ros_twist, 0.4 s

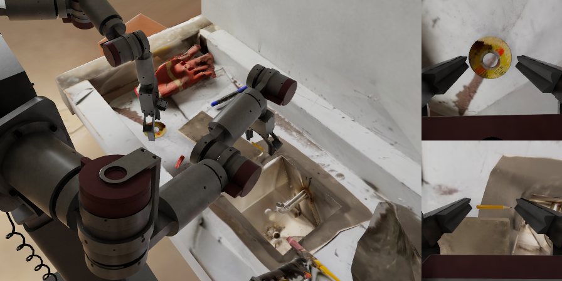R 574 -188 6, 22 6 -97, 17 -98 -2, 78. L 337 79 5, -1 0 -100, -67 -74 0, 82. Camera -30 -725 957, 39 52 -76, 80 -60 0

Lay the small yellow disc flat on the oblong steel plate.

right_twist: {linear: {x: 0.000, y: 0.000, z: 0.000}, angular: {x: 0.00, y: 0.00, z: 0.00}}
right_gripper: {position: 0.077}
left_twist: {linear: {x: 0.003, y: 0.006, z: -0.003}, angular: {x: 0.00, y: 0.00, z: -0.02}}
left_gripper: {position: 0.082}
